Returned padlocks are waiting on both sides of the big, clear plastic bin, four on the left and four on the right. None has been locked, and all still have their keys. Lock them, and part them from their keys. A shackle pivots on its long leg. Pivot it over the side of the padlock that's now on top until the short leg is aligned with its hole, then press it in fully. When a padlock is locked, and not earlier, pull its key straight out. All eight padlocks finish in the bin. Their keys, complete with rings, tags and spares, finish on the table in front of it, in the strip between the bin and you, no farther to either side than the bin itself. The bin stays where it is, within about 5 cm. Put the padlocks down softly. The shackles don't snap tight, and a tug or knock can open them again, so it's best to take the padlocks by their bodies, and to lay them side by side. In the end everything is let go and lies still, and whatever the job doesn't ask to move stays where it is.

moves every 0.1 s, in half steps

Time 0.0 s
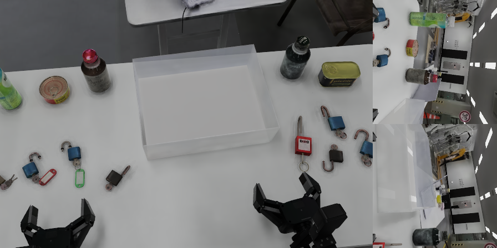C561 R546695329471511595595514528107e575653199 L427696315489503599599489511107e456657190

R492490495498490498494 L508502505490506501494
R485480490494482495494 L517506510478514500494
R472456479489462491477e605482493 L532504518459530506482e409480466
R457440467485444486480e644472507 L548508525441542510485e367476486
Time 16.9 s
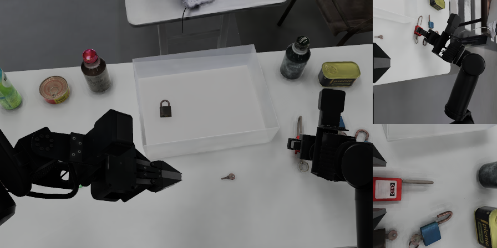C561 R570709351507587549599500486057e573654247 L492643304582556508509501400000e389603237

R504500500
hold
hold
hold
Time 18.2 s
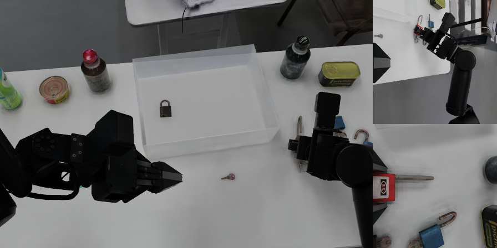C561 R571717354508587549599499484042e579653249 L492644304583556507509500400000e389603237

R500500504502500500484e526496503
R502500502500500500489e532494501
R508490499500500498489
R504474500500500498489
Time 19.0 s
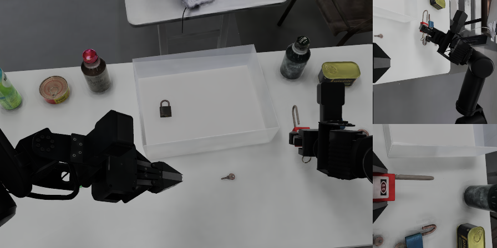C561 R564698352494583556600502507038e593650247 L492644304583556507509500400000e389603237

R438404455524430501490
R429410448524426503490
R418426439523424507490
R409442432521424508490
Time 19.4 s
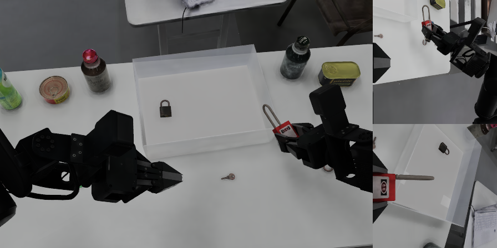C561 R550680344462571559585502553038e615640243 L492644304583556507509500400000e389603237

R402460423517426510490
R400462423515426514490
R399460425512426519490
R401458427510426521490
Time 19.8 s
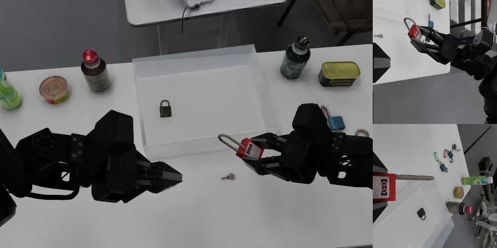C561 R525668326423556530536500593038e624630246 L492644304583556507509500400000e389603237

R407462434506430521490
R408460440504434523490
R432470459500454516490
R458482477499474510490
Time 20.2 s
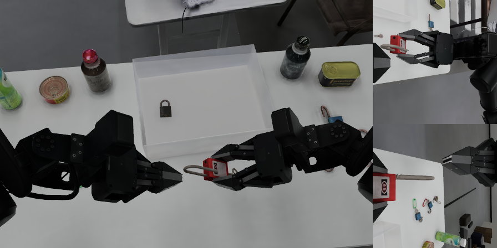C561 R509661315411546495494500600038e619632254 L492644304583556507509500400000e389603237

R483492492499488506490
R496498498
hold
hold
hold
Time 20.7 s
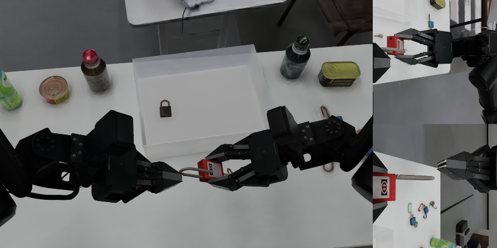C561 R507661314411544492491499600038e617632256 L492644304583556507509500400000e389603237

hold
hold
hold
hold
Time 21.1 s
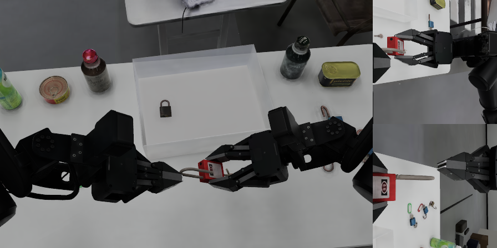C561 R507661314411544492491500600038e618632256 L492644304583556507509500400000e389603237

hold
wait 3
L520514500
L540530500
L536528498
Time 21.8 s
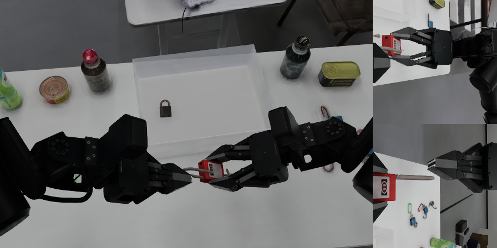C561 R507661314410544492491500600038e618632256 L496646304582556508509501400000e391605239

L522518498
L511504525
L505496545
L498498558
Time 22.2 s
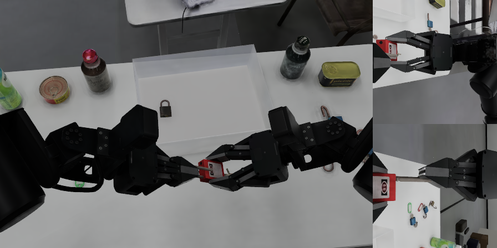C561 R507661314410544492491500600038e618632256 L499648308583556507508499400000e394608244

L489504563
L488508541
L492510517
L494506503
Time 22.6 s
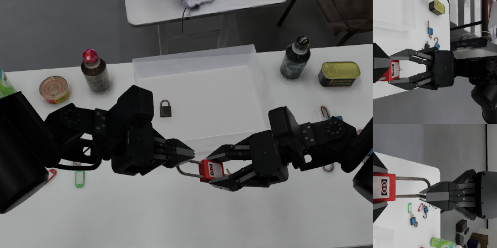C561 R507661314411544492491500600038e618632256 L497649316583556508509501400000e396609247

L494504499
L479488492
L463472486
L465488484
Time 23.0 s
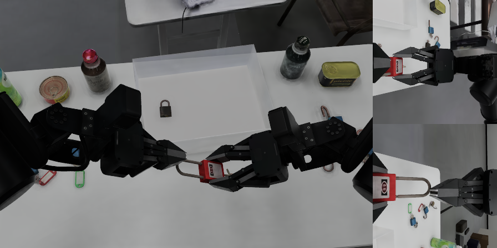C561 R507661314411544492491500600038e618632256 L493646314583556507509500400000e394608244

L476512481
L503528486
L525534497
L526526499
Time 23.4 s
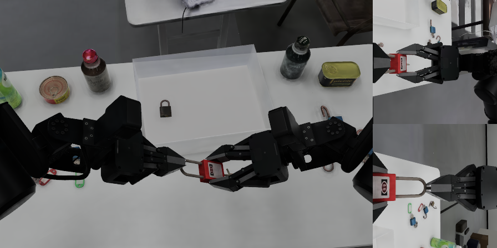C561 R507661314410544492491500600038e618632256 L493649313583556508509501400000e393608243

L514518500
L506510501
L502508498
L492504497
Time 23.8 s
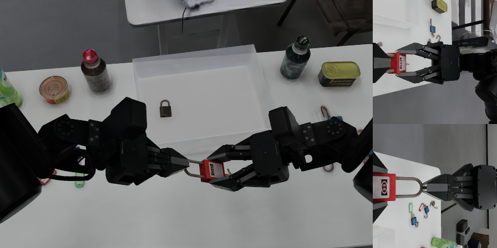C561 R508661314411544492492500600038e618632256 L495651313583556508509501400000e394609243

L482500496
L466510494
L458516496
L470516499
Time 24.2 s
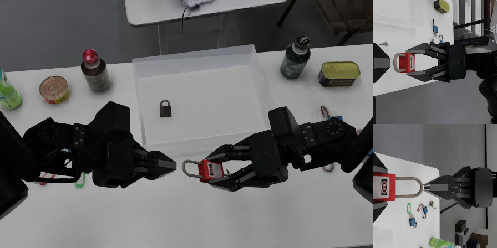C561 R507660314410544492491500600038e618632256 L489652312583556507509501400000e392608240

L490508499
hold
hold
R498502502499500510490 L496504500499500488514
R496500502498500520490 L494506499501500476508
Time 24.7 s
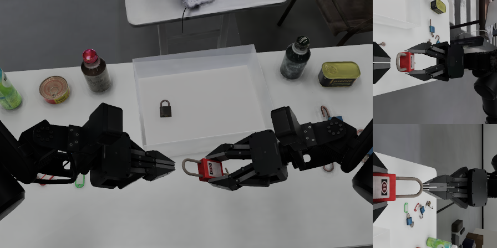C561 R507660314408539492491499600038e617633255 L489652312586550508508501400005e392610239

R492504497495502530490 L494516499500498466515
R492502497494502536490 L498514500501498458510
R492506497494502538490 L518550500499498454529
R490504499494502540490 L536580502501500452524
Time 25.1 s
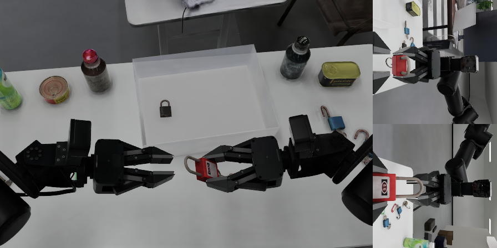C561 R505659314401513491491499600038e611640250 L490656313598520509509502400030e397621237

R490504499494500542490 L547596497499500452515
R490504501496502542490 L548596499499498454500
R490504503494502538490 L536574500499498456500
R490504501494502534490 L526552501501498458500
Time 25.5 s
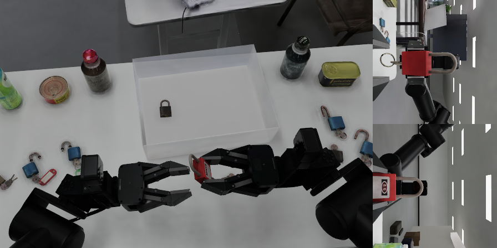C561 R503659313402484491491499600038e600648247 L498671313599486508508501400039e418641240

R494502501497502524490 L517526506501498470500
R496504500496502516490 L518510504498498482500
R500502502497502508490 L527492507501498492500
L546490505
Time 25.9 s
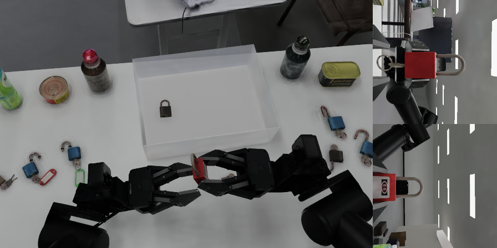C561 R502659313404475492492500600038e593651246 L501673314596475509510500400039e429647241

L540488502500502498496
L528490501
L514496501500500500462
L508500501500500500463
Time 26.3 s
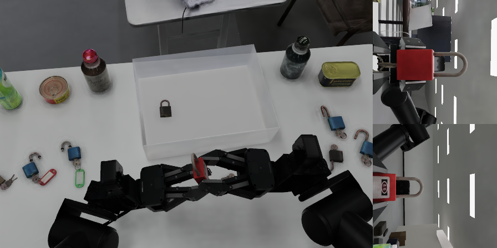C561 R502659313404474492492500600038e593651246 L507671314596474509509500400025e431648242

L502500500500500500476
L502500500500500500476
L502502500500500500476
L502506500
L506520501
L510530501
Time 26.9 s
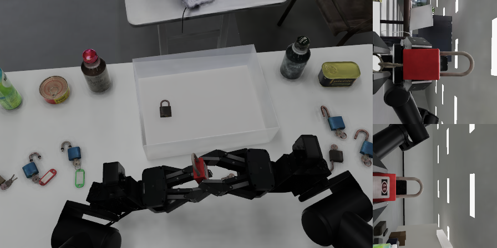C561 R502659313404474492492501600038e593651246 L508673314596474509509500400025e433648243

L512536501
L512540503
R504506515501508492490 L504532504
R509514529502518484490 L497524506500498502490
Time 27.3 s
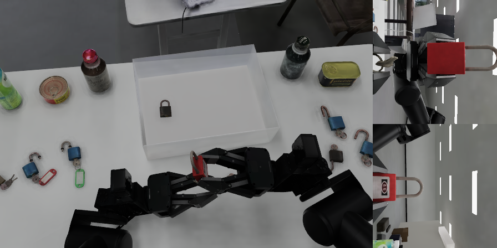C561 R502659315403476495495501600038e594650246 L510681314596474508509500400025e444650245

R522530559500538466490 L482530514497498524490
R529542582495554451490 L474538521495498544490
R539542589490558447490 L455534523495498566490
R537542588483560448490 L455528525493498580490
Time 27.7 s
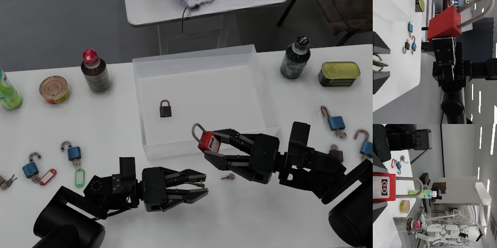C561 R507669332406509532532502595038e606646243 L506690318599505512512498401025e428645245

R537540590477562449490 L449516527495500582490
R533538590473562453490 L454512531493500582490
R530528594468560458490 L456510534493500582490
R526524597464560464490 L460508536493500582490
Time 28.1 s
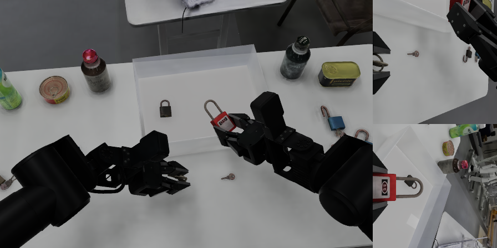C561 R517682350441551562573501568038e602646249 L495697323576564510515498401025e410627251

R521526603463558472490 L480518532493500566490
R515534602462554480490 L505526529497500548490
R500556595473536489490 L529552515497500526490e564520537
R482572589486518497490 L547566509499502508490
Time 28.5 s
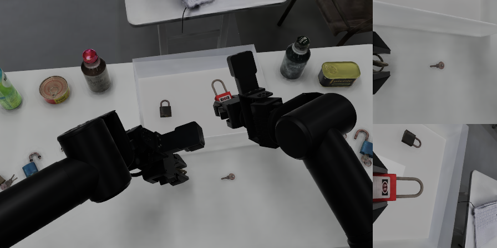C561 R520694373476575561593501536038e574643268 L495706330547588509516501401025e420624263

R486592573492508495490 L543568497
R479592562 L535558496
R485574545e446442555 L520536498
R491554531e450430557 L511520495
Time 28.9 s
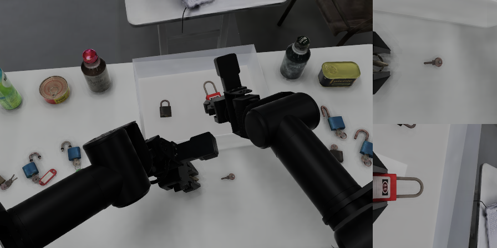C561 R515712383476577560594503534038e562633279 L501715329547588507516500401025e428629264

R503528525 L502508500
R516508520503500492490 L502504500
R511500511503498494490
R508502505503498494490
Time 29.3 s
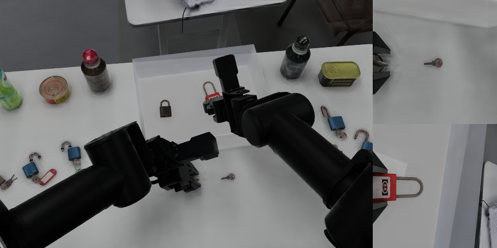C561 R515714385478577560594501534038e557625285 L501716330547588507516500401025e429629265

R504498504
R504500502
R504498502
R504498502
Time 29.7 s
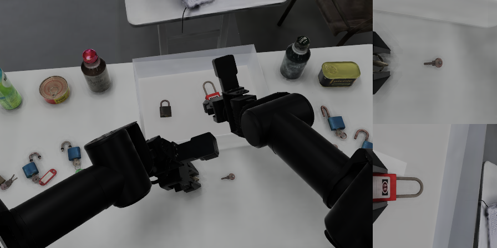C561 R515714386478577560594500534038e557625285 L501716330547588507516500401025e429629265

hold
hold
hold
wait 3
R500500500500500500514 L500500498500500500516
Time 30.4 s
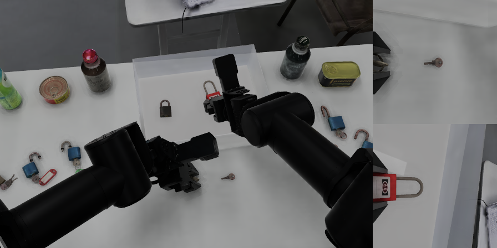C561 R516714386478577561594500534039e558625285 L501716330547588507516500401025e429629265

R500500500500500500509 L500500498500500500516
R500490496500500500506 L498486500500500500513
R503482490 L494474499
R509460475 L480450502500490500500
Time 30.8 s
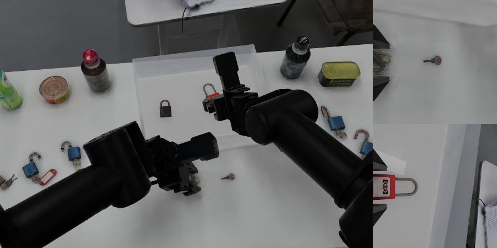C561 R516710385479577561594499534046e565627284 L500713328546588507517499401039e426629263

R512442459 L466436502502482500500
R518420448e617514478 L429448502504460498500
R521410436e609506476 L398468495502438498500
R522410428504484500494 L373490484498424498507
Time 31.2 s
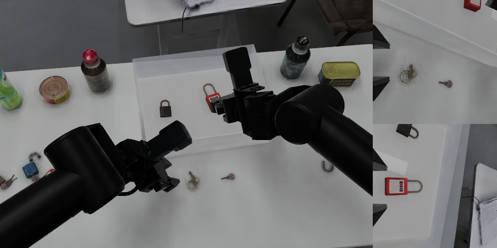C561 R520696375479577561594499533046e585630280 L487704329542588522544501410039e416628257

R514414421506472505494 L371494482498420496507
R511426415510452505482 L368500494500418496506
R502434408511434507484 L370500508500418498500e507558416
R504442402511428507478 L373502525498418498500e534560441
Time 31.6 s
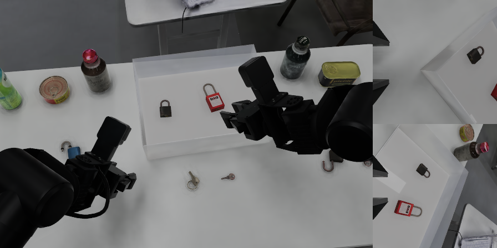C561 R520678354450571550572501569026e610623273 L456703330519587545591502458046e412638238

R500438403513424509485 L381502538501416494500
R496440405511424511486 L380502546500418496500
R492442405509426513492e549464473 L384502546501420494500
R491444411506430515494e530476481 L413514541503438494500
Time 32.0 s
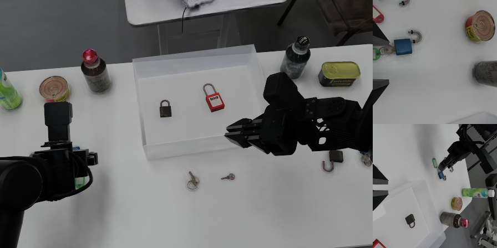C561 R518664334423561518522500597007e623614268 L431704340492587549599501514046e423646237

R489448414502434514500 L440528534502456496500
R494464443501454508494 L470526521500478498500
R499478470502474504500 L490518515500494498500
R501492488500488502500 L497508508
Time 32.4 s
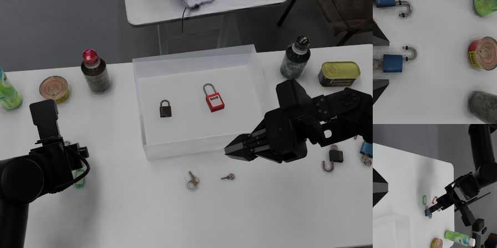C561 R516657322417556493492500600000e625611267 L425709343486587548596500529046e427647239

hold
L502496504
L502496504
L500498504
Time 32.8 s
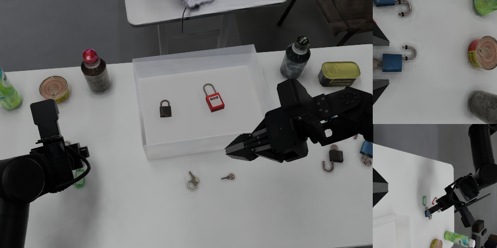C561 R516657322417556493492500600000e625611268 L425709343486587548596500528046e427647240

hold
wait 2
L497514508
L494528517500502500500
L496532518
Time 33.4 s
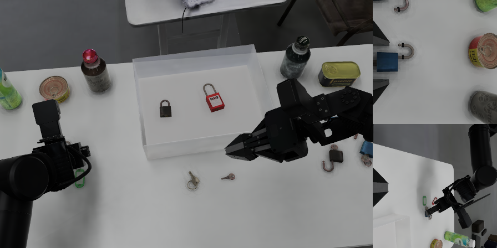C561 R516657322417556493491500600000e625611268 L425713346487587548596499528046e427646241

L494528517
L497518510500500502494
L499510506500500500494
L502504504500500500473
